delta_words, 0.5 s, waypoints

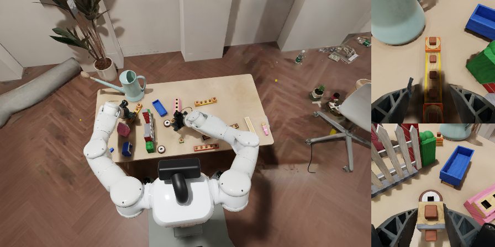R -103 1229 654, -63 70 32, 46 0 89, 31. L -399 1242 730, 22 86 45, 90 0 -43, 51. Camera 1304, -2 89 46, 100 2 0

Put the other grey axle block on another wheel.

R left 12 down 4 away 5 tipaway 0 close 31 L right 0 tipaway 0 open 1
